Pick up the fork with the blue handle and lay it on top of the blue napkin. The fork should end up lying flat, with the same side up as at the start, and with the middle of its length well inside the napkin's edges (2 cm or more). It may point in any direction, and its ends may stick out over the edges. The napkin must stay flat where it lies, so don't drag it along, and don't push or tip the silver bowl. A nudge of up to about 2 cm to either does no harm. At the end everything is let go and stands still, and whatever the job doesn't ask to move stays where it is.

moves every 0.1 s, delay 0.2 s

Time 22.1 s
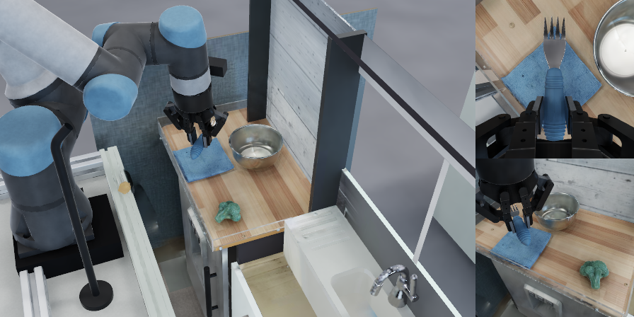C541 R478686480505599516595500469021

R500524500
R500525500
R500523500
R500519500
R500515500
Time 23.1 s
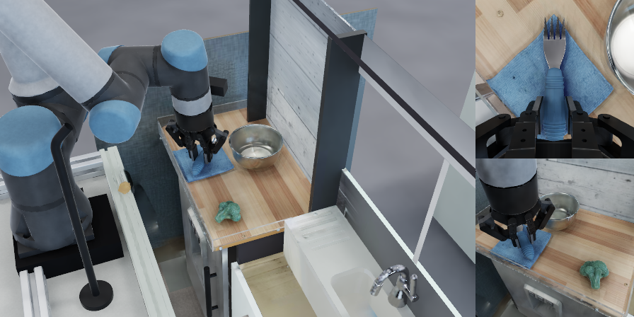C541 R478696480505599516595500469022

R500501500500500500508
hold
hold
hold
hold
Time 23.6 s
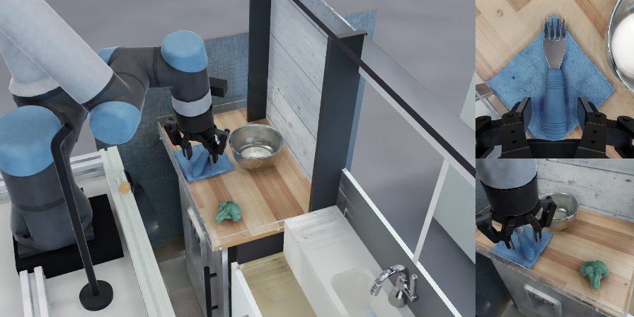C541 R478697480505599516595500469046

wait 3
R500489500
R500478500
R501457500500500500539
R501439500500500500539
R501429500500500499539
R500424500500500499539
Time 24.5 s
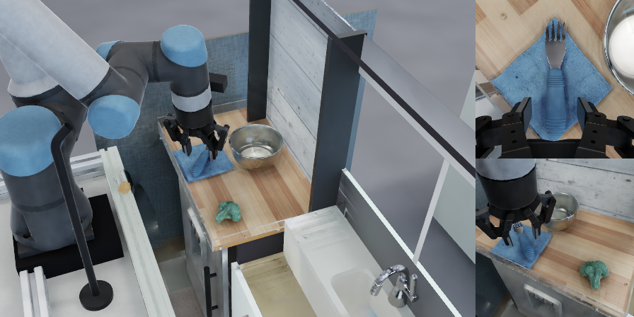C541 R478691480505599516595501469046

R500441500500500499530
R500459500500500500516
R500476500
R500487500
R500493500
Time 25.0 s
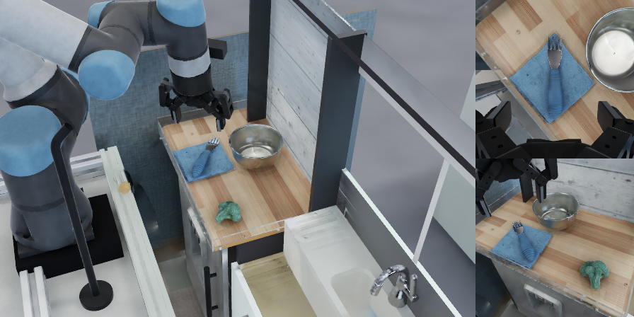C541 R478674480505599516595500469085

R500496500
R501497500
hold
hold
hold
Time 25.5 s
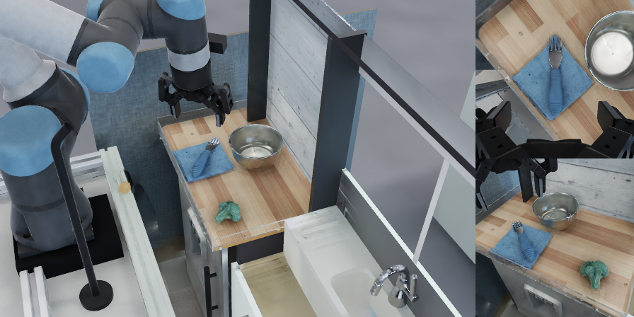C541 R478672480505599516595501469085

hold
hold
hold
hold
hold
